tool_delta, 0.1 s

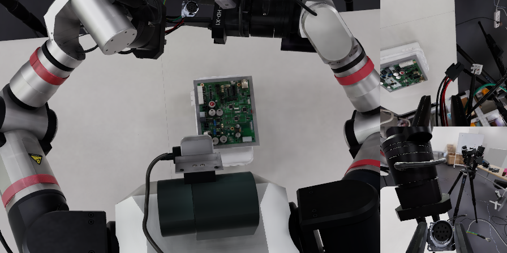R 4 749 347, -98 17 14, 13 -5 99, 34. L -62 832 333, 34 91 23, 6 -26 96, 25. Camera 1212, 0 99 15, 100 0 0

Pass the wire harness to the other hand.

R500500500500500500466 L500500487500500500501
